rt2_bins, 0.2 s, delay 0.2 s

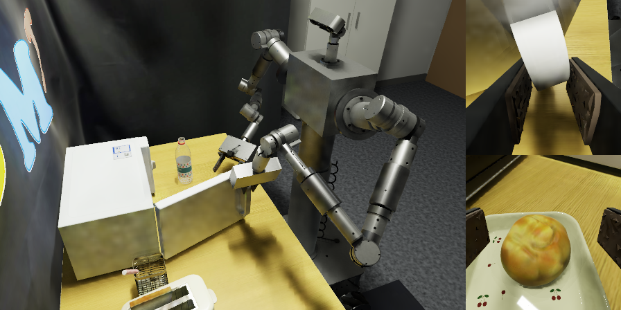R 339 -78 85, 74 50 -45, 57 -82 1, 78. L 331 169 190, -1 -46 -89, -100 2 0, 24. Camera 693 1007 954, -28 -78 -56, -94 34 0

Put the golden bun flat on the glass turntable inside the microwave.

0 130 129 116 128 128 128 0 128 128 128 128 128 128 255
